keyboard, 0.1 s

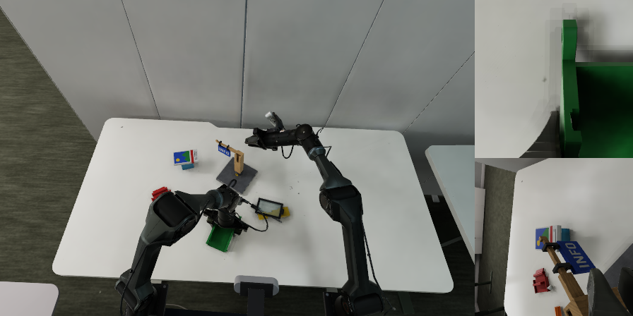R 71 875 618, -81 53 24, 56 82 10, 16. L -20 1024 325, -5 99 -14, 93 -1 -37, 78. Camera 1042, 2 85 53, 100 -3 0

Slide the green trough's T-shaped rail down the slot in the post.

R> x1 L> r5 x41
